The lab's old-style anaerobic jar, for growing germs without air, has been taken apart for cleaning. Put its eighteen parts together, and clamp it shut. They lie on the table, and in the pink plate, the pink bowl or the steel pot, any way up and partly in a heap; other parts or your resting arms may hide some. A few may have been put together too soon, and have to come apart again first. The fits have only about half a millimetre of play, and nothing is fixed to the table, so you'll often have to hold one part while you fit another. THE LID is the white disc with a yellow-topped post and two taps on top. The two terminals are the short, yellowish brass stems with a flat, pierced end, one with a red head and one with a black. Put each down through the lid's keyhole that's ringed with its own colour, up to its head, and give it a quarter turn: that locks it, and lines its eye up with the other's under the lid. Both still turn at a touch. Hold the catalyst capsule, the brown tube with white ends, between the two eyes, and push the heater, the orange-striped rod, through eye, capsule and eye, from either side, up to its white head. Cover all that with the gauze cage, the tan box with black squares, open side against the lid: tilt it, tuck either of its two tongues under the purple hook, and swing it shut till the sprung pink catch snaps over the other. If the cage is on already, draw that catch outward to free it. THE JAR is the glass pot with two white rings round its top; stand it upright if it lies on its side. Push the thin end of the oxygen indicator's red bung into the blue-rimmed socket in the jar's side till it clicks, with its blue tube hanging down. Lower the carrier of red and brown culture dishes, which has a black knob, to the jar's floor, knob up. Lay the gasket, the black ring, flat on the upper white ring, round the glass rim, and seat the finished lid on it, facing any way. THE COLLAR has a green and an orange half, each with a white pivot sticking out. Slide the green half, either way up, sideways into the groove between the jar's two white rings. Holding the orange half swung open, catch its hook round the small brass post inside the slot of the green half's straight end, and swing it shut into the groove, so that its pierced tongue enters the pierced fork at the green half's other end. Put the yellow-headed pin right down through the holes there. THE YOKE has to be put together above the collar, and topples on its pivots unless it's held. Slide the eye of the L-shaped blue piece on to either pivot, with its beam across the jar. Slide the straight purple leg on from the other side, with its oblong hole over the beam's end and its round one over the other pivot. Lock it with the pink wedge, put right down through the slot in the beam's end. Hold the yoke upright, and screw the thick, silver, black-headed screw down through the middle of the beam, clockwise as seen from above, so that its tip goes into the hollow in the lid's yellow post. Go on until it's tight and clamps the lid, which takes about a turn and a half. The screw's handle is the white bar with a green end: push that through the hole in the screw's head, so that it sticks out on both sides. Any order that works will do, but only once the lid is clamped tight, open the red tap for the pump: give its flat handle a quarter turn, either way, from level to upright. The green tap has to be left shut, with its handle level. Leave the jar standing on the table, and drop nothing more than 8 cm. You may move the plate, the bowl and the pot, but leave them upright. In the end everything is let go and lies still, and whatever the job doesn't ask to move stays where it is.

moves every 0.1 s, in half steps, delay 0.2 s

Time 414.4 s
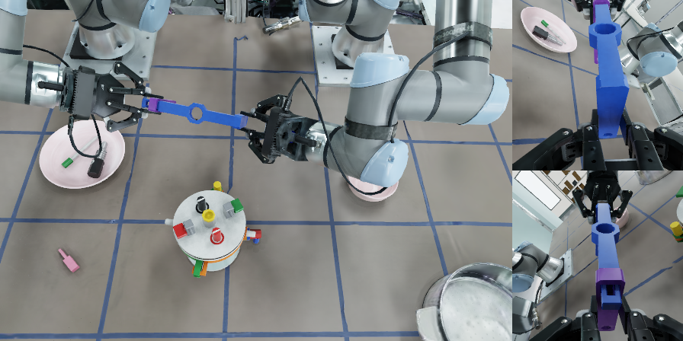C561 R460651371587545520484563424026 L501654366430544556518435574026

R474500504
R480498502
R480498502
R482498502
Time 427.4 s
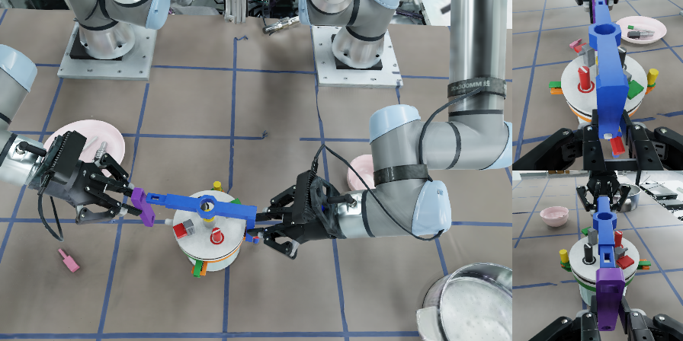C561 R456662320581558491489500401026 L507666313421560512516501599026

R512502498
R510502498
R510502498
R508500500
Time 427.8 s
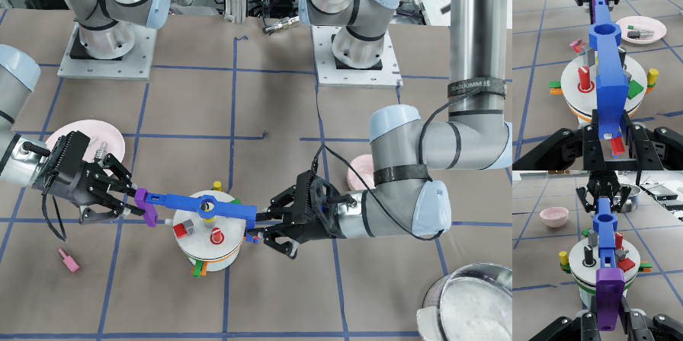C561 R458662320581558491489500401026 L507666313421560513516501599026

R508500500
R508500500
R508500500
R510500500
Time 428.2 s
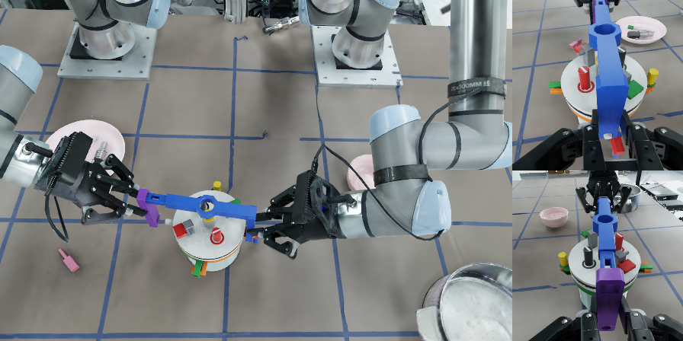C561 R458662320581558491489500401026 L507666313421560513516501599026

R510500500
R510500498
R508500498
R508500498
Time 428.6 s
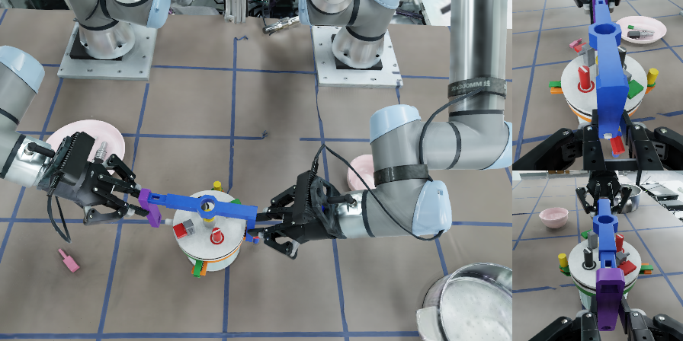C561 R459662320581558491489500401026 L507666313421560512516501599026

R508500498
R508498498
R506498498
R504498498
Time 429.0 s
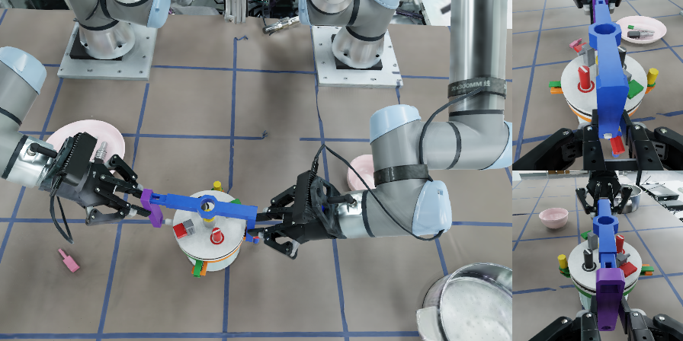C561 R460662320581558491489500401026 L507666313421560513516501599026

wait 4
R502500500498500500490
R504500500
R506500500
R508500502
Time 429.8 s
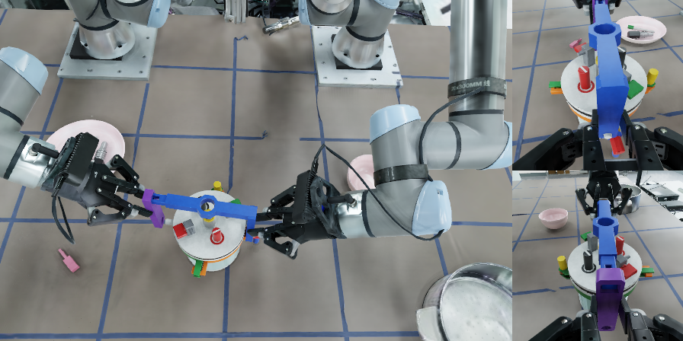C561 R461662319581558491489500401026 L507666313421560513516501599026

R508500502
R508500502
R510502502
R510502502
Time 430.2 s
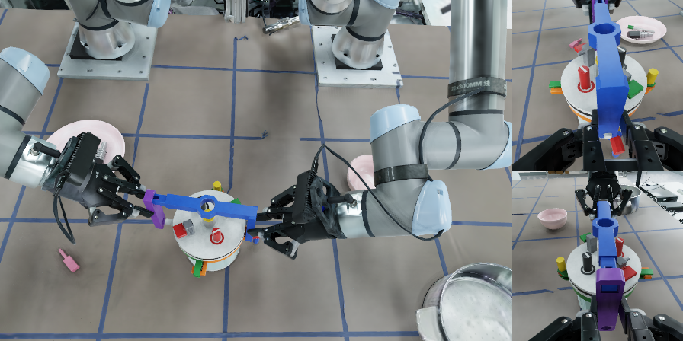C561 R462662319581558490489499401026 L507666313421560513516501599026

R510502502
R512502502
R510502502
R510502502
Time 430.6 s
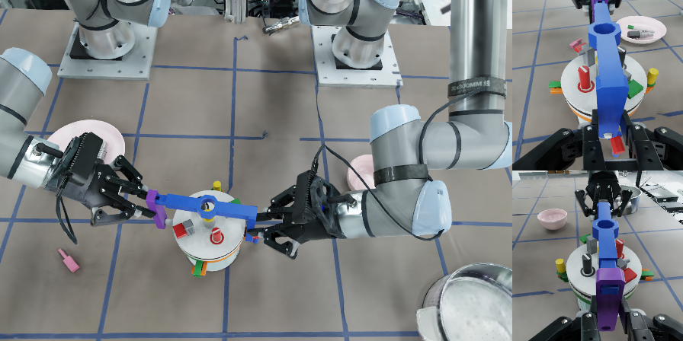C561 R463662319581558490489499401026 L507666313421560513516501599026

R510502502
R510502502
R510502502
R508500502
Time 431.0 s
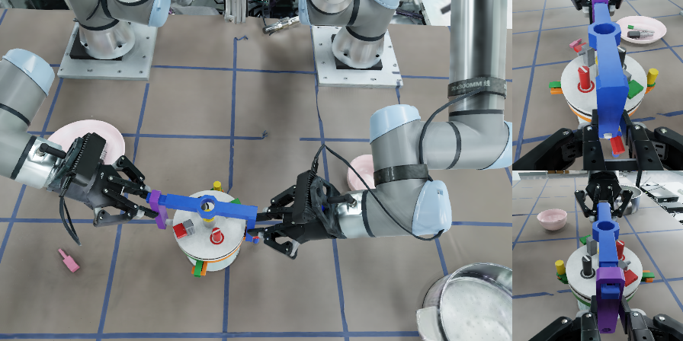C561 R464662319581558490489499401026 L507666313421560513516501599026

R508500502
R508500502
R508500502
R510500500
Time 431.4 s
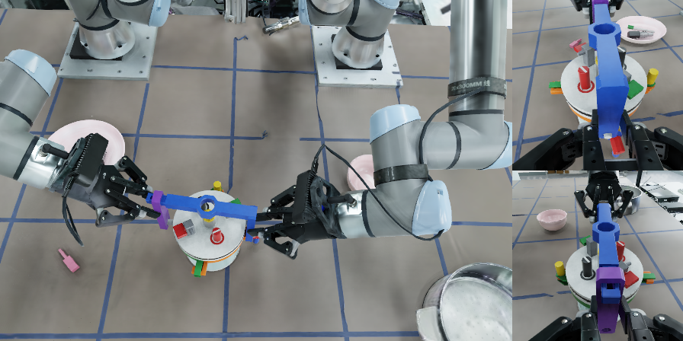C561 R465662319581558490489499401026 L507666313421560513516501599026

R510500500
R508500500
R508500500
R508500500
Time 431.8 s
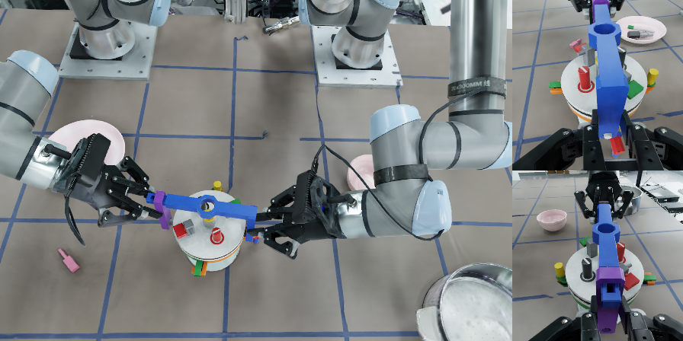C561 R466662319581558490489499401026 L507666313421560512516501599026

R508500500
R506500500
R504500500
hold
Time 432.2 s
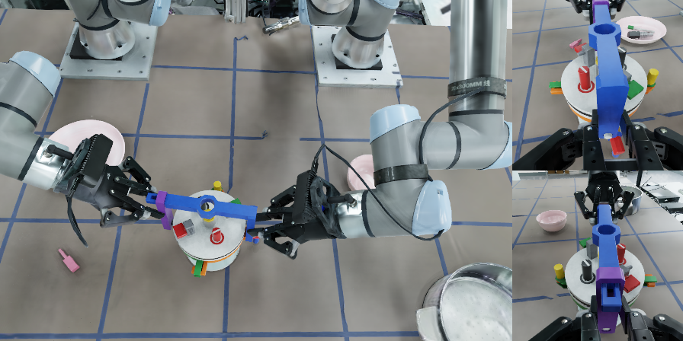C561 R466662319581558490489499401026 L507666313421560512516501599026

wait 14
R502500502500500496490
R502500500
R502498500500500492490
R500500500500500494490
hold
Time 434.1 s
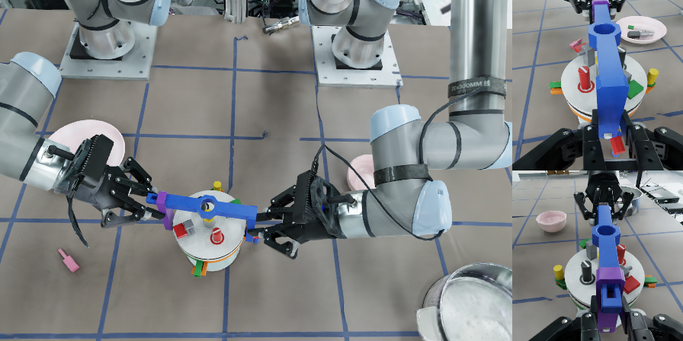C561 R467662319581557490489499401026 L507666313421560512516501599026

hold
hold
R500500502502500498514
R500500502502500498512
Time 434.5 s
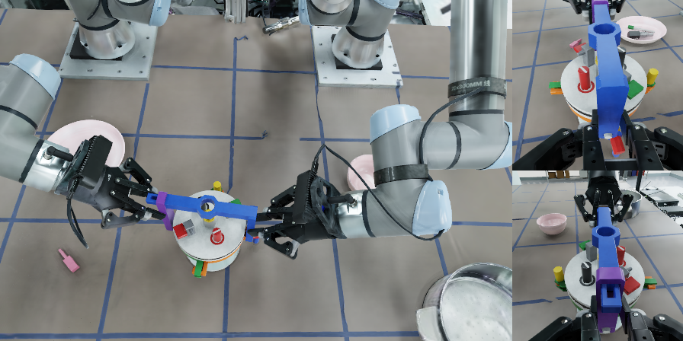C561 R467662318583556490489499401026 L507666313421560512516501599026

R500500502500500500512
R500500502500500500512
R500500500500500500512
hold
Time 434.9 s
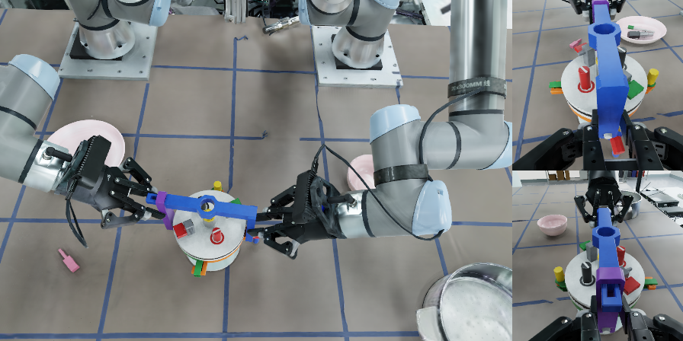C561 R467662319583555490489500401032 L507666313421560512516501599026

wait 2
R490494502
R480486502
R478486502
R472480502
R468478503
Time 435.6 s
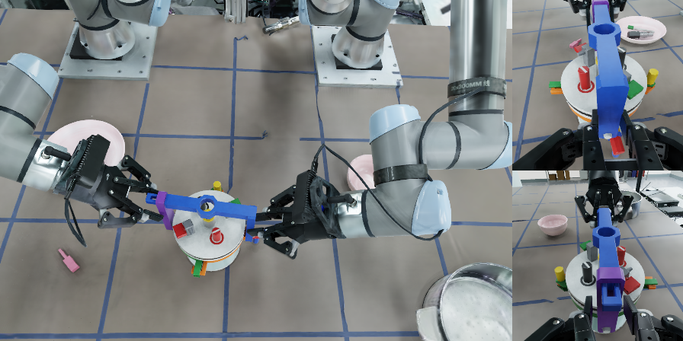C561 R466661319583555490489500401038 L507666313421560513517501599026

R472480500
R480484500
R488490500
R494492498
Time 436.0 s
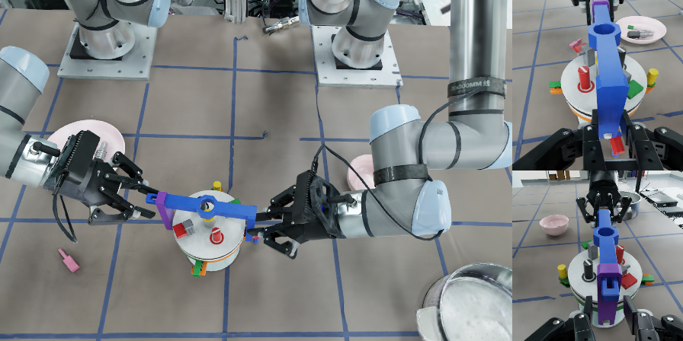C561 R463659319583555491489500401038 L507666313421560513517501599026

R496496498
R498496498
hold
hold
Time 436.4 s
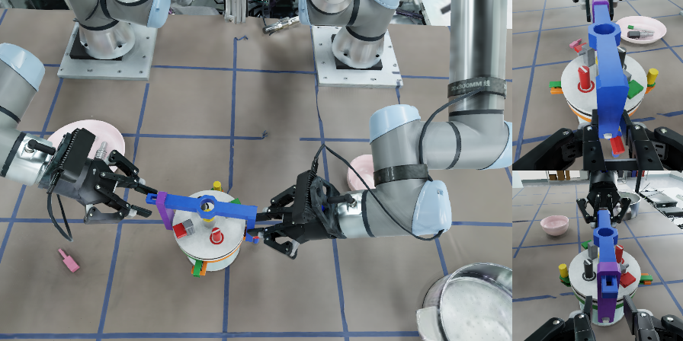C561 R462659319583555490489500401038 L507666313421560513516501599026

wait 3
R500504500502500502500
R498516496508500506500
R492532490518500514500
R486556484532502523500
R478576480545504535500
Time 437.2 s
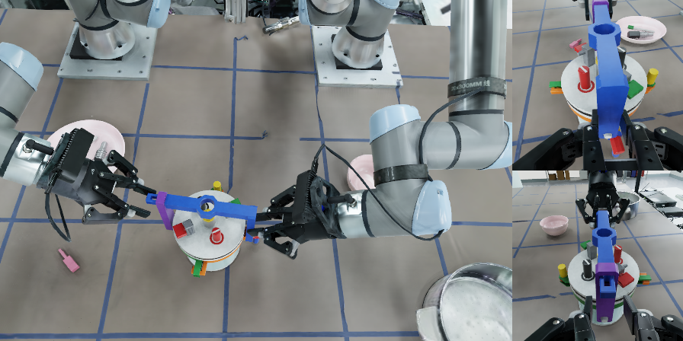C561 R461658319583556491489500401038 L507666313421560513516501599026

R468594477557506545500
R456606475565508557500
R444614473569510567500
R432616473571514577500
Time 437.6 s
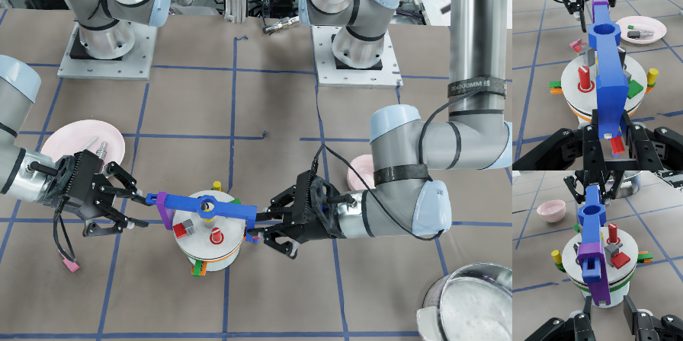C561 R459666317575566500486515402038 L507666313421560513516501599026

R420614473571516587500
R410606471568516595500
R402594470562516601500
R395578466554516607500
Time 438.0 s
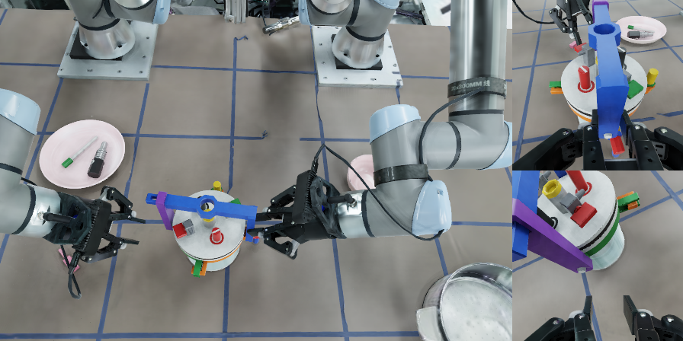C561 R451680313552583519473537411038 L507666313421560513516501599026

R393562462546516609500
R395546456536514609500
R401530450526510608500
R409516445516506602500
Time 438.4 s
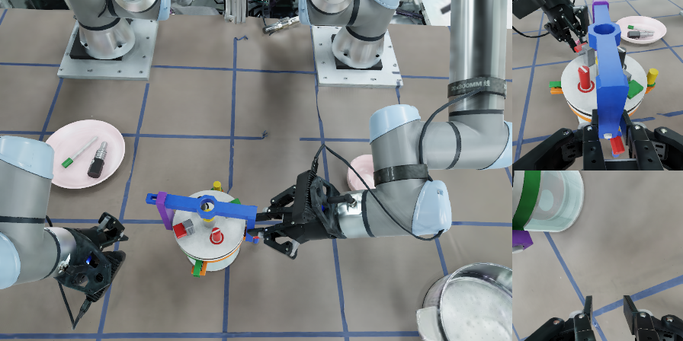C561 R439690309516591538450541424038 L507666313421560513516501599026

R419504443510504594500
R433496443503500584500
R445492447499500572500
R459490455497498558500
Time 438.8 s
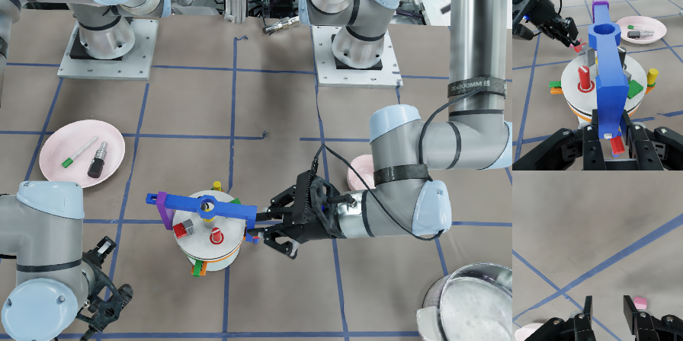C561 R427692303479586546434522429038 L507666313421560513516501599026

R471492466497498542500
R484496478496498526500
R492498488498498516500
R498502494500498508500
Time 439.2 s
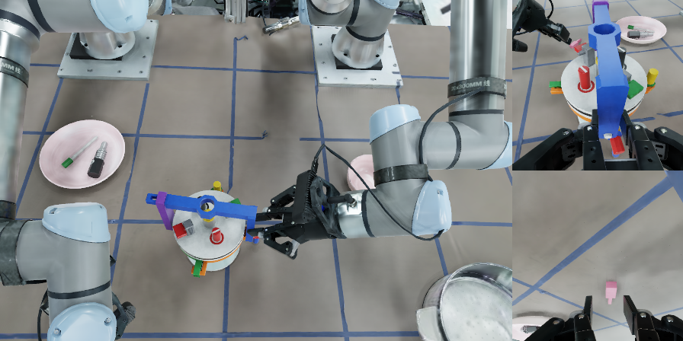C561 R421691297458578545430504428038 L507666313421560513516501599026

hold
hold
hold
hold
